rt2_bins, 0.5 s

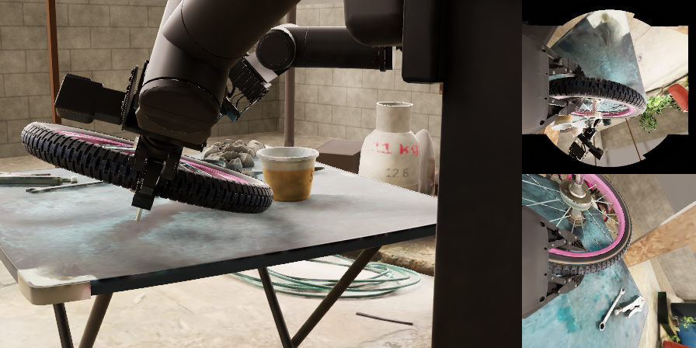R 497 106 74, 13 79 -60, 86 -39 -33, 55. L 208 260 102, 79 -26 -55, 38 -50 78, 47. Camera -652 706 296, 79 -59 -19, -60 -80 0

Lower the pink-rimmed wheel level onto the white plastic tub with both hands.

0 127 69 182 92 139 114 222 136 86 173 92 139 113 246
